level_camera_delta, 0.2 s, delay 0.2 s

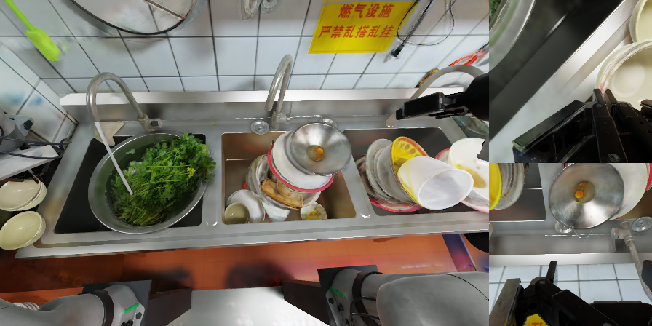R 384 303 302, -5 86 51, -100 -1 -7, 88. L -651 590 269, -23 96 -16, -62 -27 -74, 6. Camera 937, 3 87 50, 100 -3 0

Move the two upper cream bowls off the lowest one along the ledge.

L497533518500501500494
